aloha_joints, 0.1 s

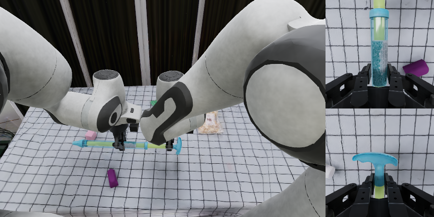R joints 11 -1 16 -152 0 151 74, 378 -58 100, 0 0 -100, -100 5 0, 17. L joints -3 -3 -15 -155 -2 151 31, 387 127 101, 0 1 -100, -100 5 0, 28. Camera -89 -33 759, 71 0 -70, -1 -100 -1
[-0.059, -0.057, -0.257, -2.704, -0.028, 2.643, 0.545, 0.33, 0.187, -0.013, 0.282, -2.650, 0.006, 2.634, 1.299, 0.20]

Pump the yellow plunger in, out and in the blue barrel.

[-0.059, -0.059, -0.257, -2.704, -0.028, 2.643, 0.546, 0.00, 0.131, -0.079, 0.217, -2.737, 0.038, 2.660, 1.147, 0.00]
